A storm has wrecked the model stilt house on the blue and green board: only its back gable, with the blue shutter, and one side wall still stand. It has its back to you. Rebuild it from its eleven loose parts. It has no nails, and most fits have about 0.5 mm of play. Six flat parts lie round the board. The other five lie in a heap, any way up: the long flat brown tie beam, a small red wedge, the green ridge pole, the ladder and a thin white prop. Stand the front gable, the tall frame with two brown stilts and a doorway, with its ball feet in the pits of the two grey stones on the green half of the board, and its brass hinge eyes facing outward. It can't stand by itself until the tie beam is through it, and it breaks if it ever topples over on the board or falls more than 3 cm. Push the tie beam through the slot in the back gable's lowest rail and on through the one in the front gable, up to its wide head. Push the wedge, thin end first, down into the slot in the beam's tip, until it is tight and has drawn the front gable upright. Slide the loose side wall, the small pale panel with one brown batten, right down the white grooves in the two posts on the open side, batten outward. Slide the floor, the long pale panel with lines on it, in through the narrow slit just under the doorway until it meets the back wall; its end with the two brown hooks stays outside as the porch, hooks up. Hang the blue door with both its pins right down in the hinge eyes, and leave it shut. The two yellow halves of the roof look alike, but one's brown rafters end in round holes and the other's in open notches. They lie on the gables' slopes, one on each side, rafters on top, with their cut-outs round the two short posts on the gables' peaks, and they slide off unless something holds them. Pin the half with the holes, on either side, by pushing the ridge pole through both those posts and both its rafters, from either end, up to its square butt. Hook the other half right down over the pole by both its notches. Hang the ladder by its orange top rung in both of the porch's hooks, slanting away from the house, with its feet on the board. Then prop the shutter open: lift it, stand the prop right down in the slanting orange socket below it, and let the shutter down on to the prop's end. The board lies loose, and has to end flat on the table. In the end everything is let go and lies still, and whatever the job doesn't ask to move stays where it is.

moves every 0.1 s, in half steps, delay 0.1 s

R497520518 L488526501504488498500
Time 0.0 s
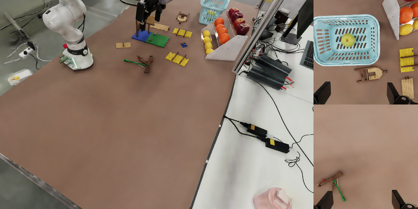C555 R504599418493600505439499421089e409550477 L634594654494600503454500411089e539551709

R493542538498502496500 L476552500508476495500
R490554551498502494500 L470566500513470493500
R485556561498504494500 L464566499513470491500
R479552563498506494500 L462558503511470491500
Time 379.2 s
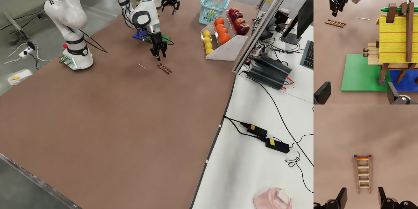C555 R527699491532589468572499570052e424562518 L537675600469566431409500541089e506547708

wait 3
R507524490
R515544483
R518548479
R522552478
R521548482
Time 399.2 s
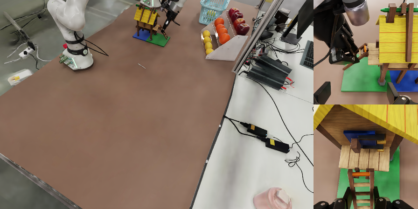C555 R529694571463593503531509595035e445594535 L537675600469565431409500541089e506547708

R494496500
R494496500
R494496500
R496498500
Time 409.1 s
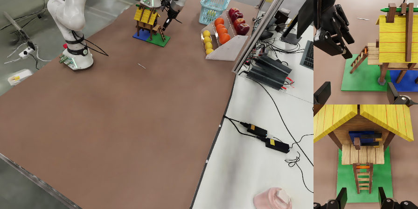C555 R532687569468593516541498591052e443586531 L537675600469565431409500541089e506547708

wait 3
R488510503
R479518508
R473522512
R471522512
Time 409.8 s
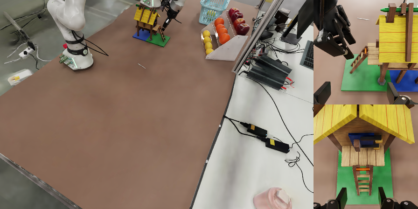C555 R530688570467593515540499592052e442586532 L537675600469565431409500541089e506547708

R477520512
R483516511
R485512509502504494500
R485508509504504494500
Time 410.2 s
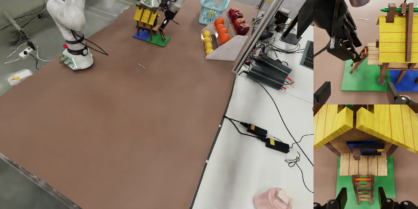C555 R527691571466593514539501592052e441586534 L537675600469565431409500541089e506547708

R485506509504504496500
R487504507504504496500
R491502507504504496500
R496502506504504494500
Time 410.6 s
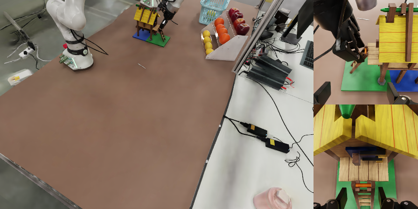C555 R525692572466593514540501592052e440585534 L537675600469565431409500541089e506547708

R498500506504504494500
R500500506504504494500
R500500504504504496500
R500502504504504496500
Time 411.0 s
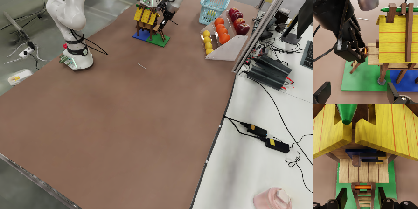C555 R525692572467593514540501592052e439584534 L537675600469565431409500541089e506547708

R500502504
R498500506
R497500508
R500500506
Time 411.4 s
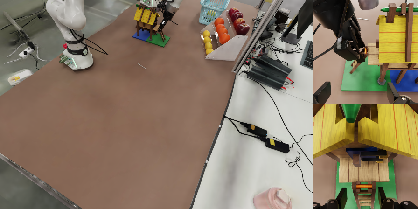C555 R525692572468594515541499591052e438583534 L537675600469565431409500541089e506547708

R500500504
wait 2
R500502504
R498502504
R496502504
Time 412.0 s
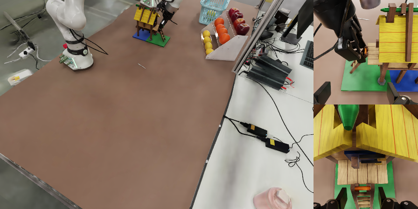C555 R524692573468593516542499591052e438583534 L537675600469565431409500541089e506547708

R494500504
R494500504
R492498503
R492498503
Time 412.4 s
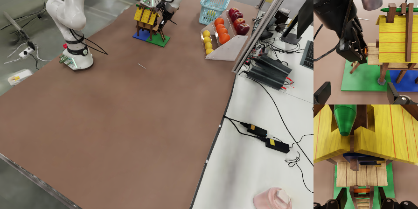C555 R523692573468593516542498591052e438582534 L537675600469565431409500541089e506547708

R492498503
R494500502
R494500502
R494500500
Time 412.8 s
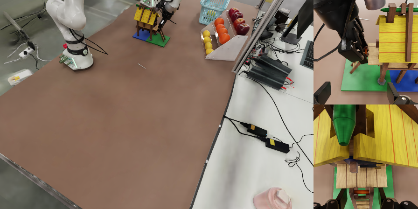C555 R523692574469594516542498591052e437582534 L537675600469565431409500541089e506547708

R494500500
R498500498
R504498496
R513496493
R519494489
R531474484
R542454481
R537458483
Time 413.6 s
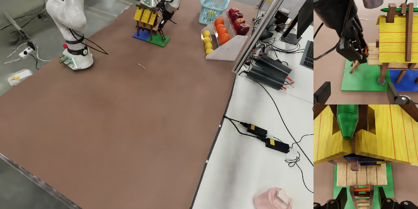C555 R524691573469594517542497591052e437582534 L537675600469565431409500541089e506547708

R525468484
R513482487496496504500
R505492488496496504500
R503496490496496504500
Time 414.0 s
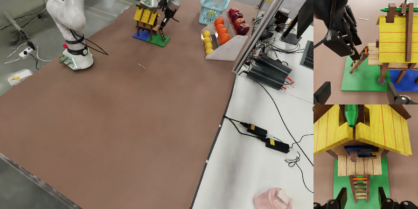C555 R527687572470594519543496590052e439582532 L537675600469565431409500541089e506547708

R505498488494496504500
R509500491496496502500
R509504493
R506506496
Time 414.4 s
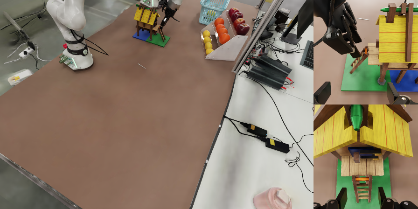C555 R528686571468593517541497591052e439582532 L537675600469565431409500541089e506547708

R504506498
hold
hold
hold
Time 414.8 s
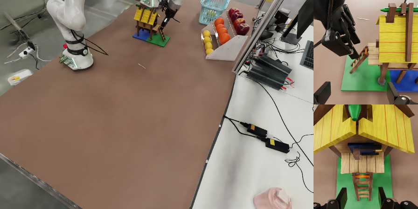C555 R528687571468594516541498591052e440583532 L537675600469565431409500541089e506547708

R498496500
R498496500
R498498500
R496498502
R496498502
R496498502
R496498502
R500466496
R503434492500500498500
R501390486498500496500
R497360480497500492500
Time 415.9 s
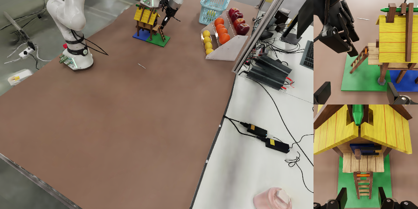C555 R529681570469594515540498592052e439581531 L537675600469565431409500541089e506547708

R490344477497502488470
R482342477495502486470
R476346476495504486474
R470354474497504486483
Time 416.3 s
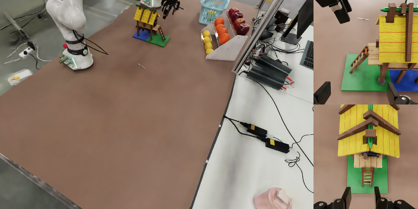C555 R530656566476596513538497592029e433572526 L537675600469565431409500541089e506547708

R468360470497504484493
R466362467499504484500
R464362465499504484500
R462364465501506484500
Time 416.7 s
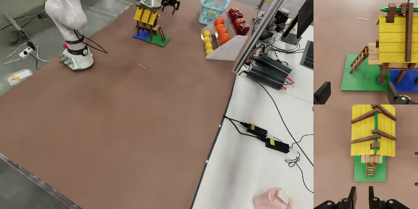C555 R529633560486598510537496593022e424562519 L537675600469565431409500541089e506547708

R463366463503506482500
R463368463503506482500
R461370459505506484500e436452421
R459372457507506484500
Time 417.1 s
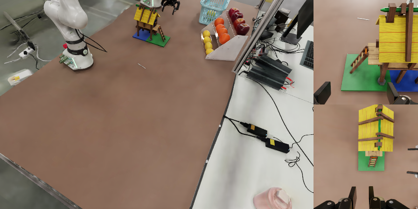C555 R526610553497599510538492592022e416555510 L537675600469565431409500541089e506547708

R460376451509506487500
R462378449511508487500
R465400453511508489500
R471422460511506491500
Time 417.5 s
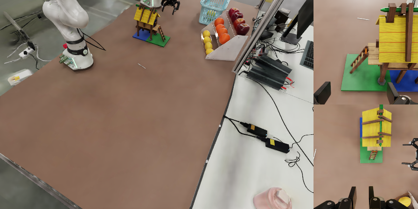C555 R523593545505599513539486591022e410550499 L537675600469565431409500541089e506547708

R474438468509506493500
R476450474508506495500
R473442456510506495500
R469430435513508493500
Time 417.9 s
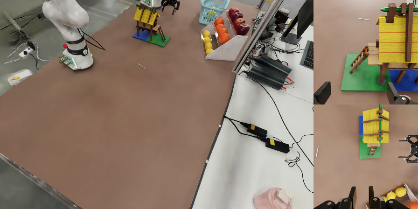C555 R520581537510598517540481589022e405548489 L537675600469565431409500541089e506547708

R470438424516508495500e474504392
R470450420518510497500e474510388
R472468424520508499500
R479490454516506501500
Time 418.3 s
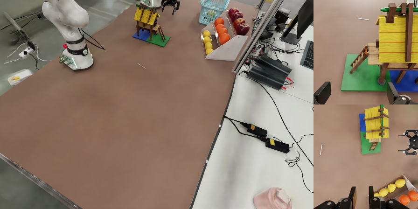C555 R517570522515597521544474586022e402548477 L537675600469565431409500541089e506547708

R483518461516504505500
R487540459515506509500
R490552449515506511500
R495544464512506507500
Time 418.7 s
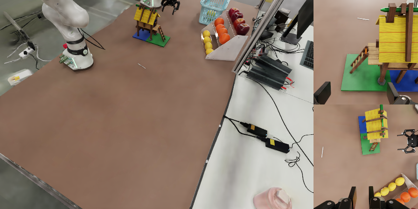C555 R515571510513595529547469582022e399550466 L537675600469565431409500541089e506547708

R495554465511504509500
R496566468511504509500
R501580464513504511500e490520447
R504568476512504507500e493518455
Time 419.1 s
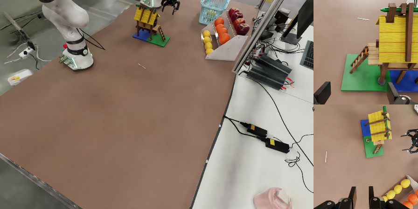C555 R513576502509594532551468580022e397552460 L537675600469565431409500541089e506547708

R505574482512502507500
R507580488512502507500
R509592487509502509500
R510576495508500505500
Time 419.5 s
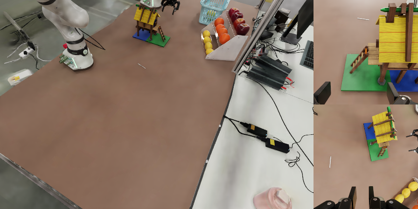C555 R512586495504593536555468577022e396554454 L537675600469565431409500541089e506547708

R510580499508500505500
R508586501508498507500
R508598497507498509500e508516471
R510580503508498505500e508514475
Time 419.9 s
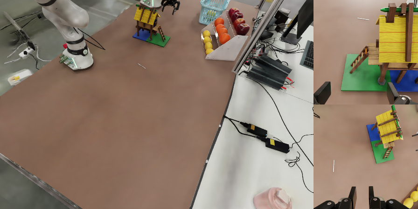C555 R511598490498592538559470575022e396556451 L537675600469565431409500541089e506547708

R510584507508496505500
R507588511508496505500
R505600508508496507500
R507582513506496504500
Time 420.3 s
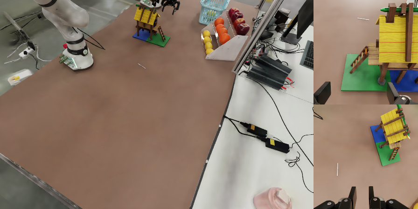C555 R510607488494591541561471574022e396557449 L537675600469565431409500541089e506547708

R505586512506496506500
R505590514504496506500
R503602512503496508500
R507584515504496504500e521516482
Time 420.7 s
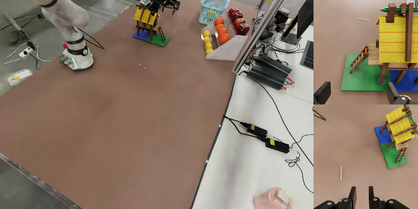C555 R508619486488590542563474573022e397558447 L537675600469565431409500541089e506547708

R505588514504496506500e524516480
R503592516504496506500
R499602516503496508500
R501584520504496504500
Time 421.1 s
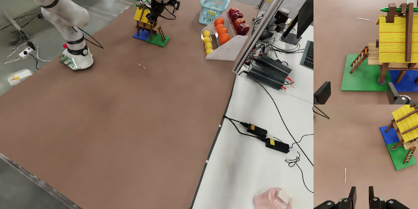C555 R507630484483589542565478573022e400560445 L537675600469565431409500541089e506547708

R499588520504494506500
R499592520504494506500
R497604518501494508500
R499586520502496504500
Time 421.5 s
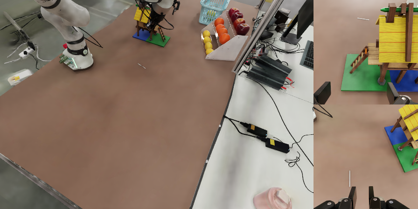C555 R505641483477587543566482573022e403562443 L537675600469565431409500541089e506547708

R496588522502494506500
R495592520502494506500
R493606518501494508500
R496588522502494504500
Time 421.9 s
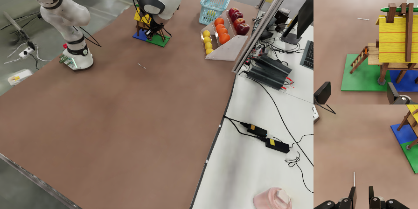C555 R503652482472586542567486573022e407564442 L537675600469565431409500541089e506547708

R494590524502494506500
R494594522502494506500
R493606519499494508500
R494588524502496506500
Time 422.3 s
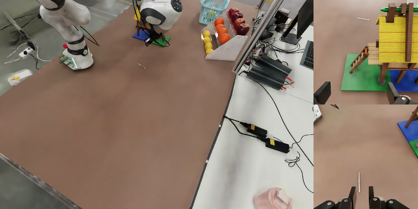C555 R501666480466584541567491574022e412567440 L537675600469565431409500541089e506547708

R494590526502496506500
R494594526502496506500
R494604524499496508500
R496586528500498506500
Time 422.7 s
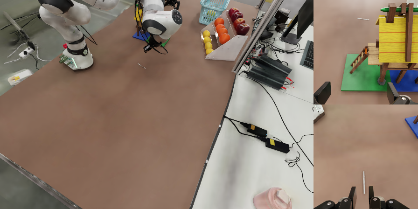C555 R499676479461583540566494575022e416571438 L537675600469565431409500541089e506547708

R500588530500498506500
R502584530
R504582526498500504500
R506576529500500504500
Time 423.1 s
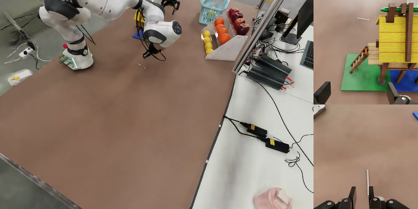C555 R497687479458582539565497576022e421576435 L537675600469565431409500541089e506547708

R508558529
R510550529
R512544527
R512542527
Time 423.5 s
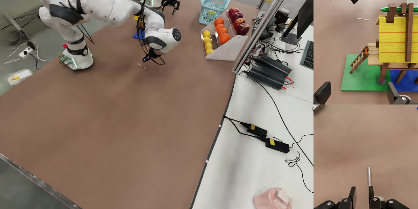C555 R497694479456580539565499576022e424580434 L537675600469565431409500541089e506547708

R512540527498500500500
R512538529
R512536529
R512536529
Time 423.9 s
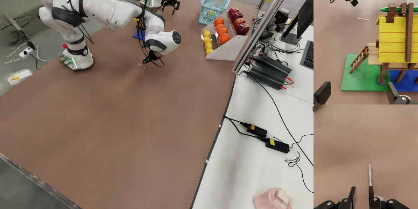C555 R497698479455580539565499576022e426582433 L537675600469565431409500541089e506547708

R510534529
R510528529
R510524529
R510520529
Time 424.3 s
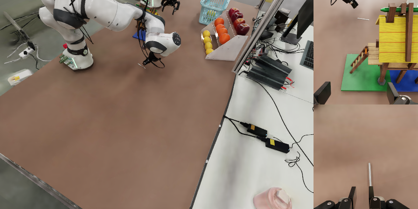C555 R497700479455580539565500576022e427583433 L537675600469565431409500541089e506547708

R510518527
R508518527
R508518527
R506516525
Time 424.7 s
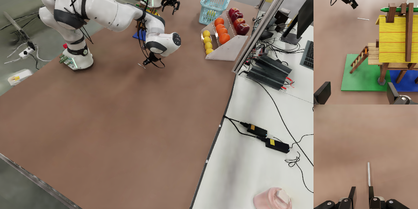C555 R498701480455580539565499576022e427583433 L537675600469565431409500541089e506547708

R503512518
R499506510
hold
R496498496
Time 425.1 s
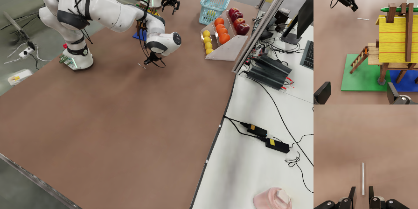C555 R499702483455581539565499576022e429584434 L537675600469565431409500541089e506547708

R496498496
R496498496
R496496498
R496496498
R496496498
R496496500
R496496500
R496496502
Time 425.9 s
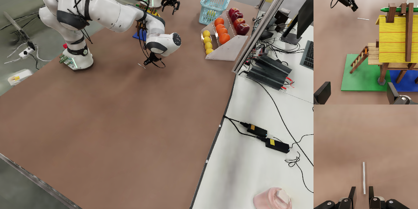C555 R498703482456581539565499576022e429584433 L537675600469565431409500541089e506547708

R498496502
hold
hold
hold
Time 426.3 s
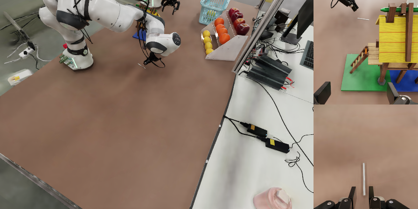C555 R498702483456581539565499576022e429584433 L537675600469565431409500541089e506547708

hold
hold
hold
hold
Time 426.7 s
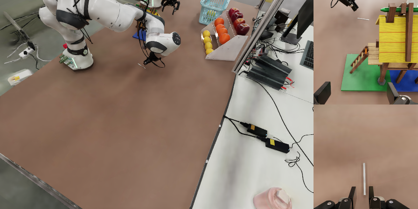C555 R498702483456581539565499576022e428584433 L537675600469565431409500541089e506547708

hold
R487510513
R474520524
R459532535
R455536539
R459532533
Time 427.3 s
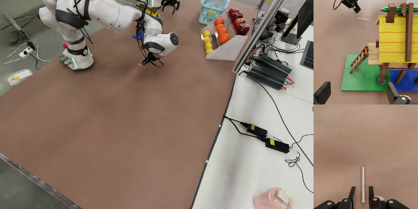C555 R494706487456581539564498576022e428584433 L537675600469565431409500541089e506547708

R468532524
R479532514
R485532507
R492530505
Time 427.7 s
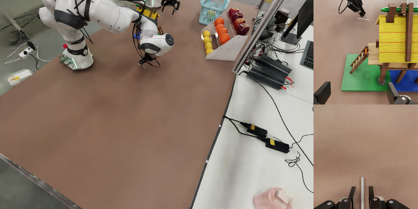C555 R490710491456581539564498577022e427584433 L537675600469565431409500541089e506547708

R496524504
R500524504
R504526502
R506528502
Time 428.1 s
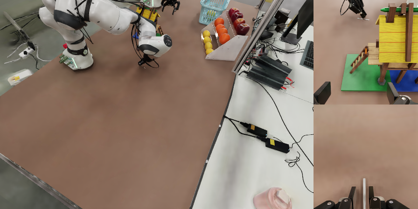C555 R488711491456581539564498577022e427584432 L537675600469565431409500541089e506547708

R506528504
R507528509
R507526511
R507522511
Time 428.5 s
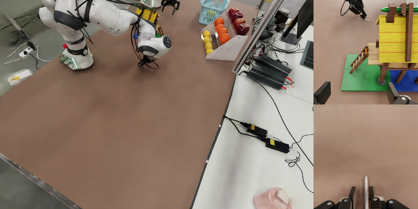C555 R488713490456581539564498576022e427585432 L537675600469565431409500541089e506547708

R507518509
R507516509
R509516509
R509514509
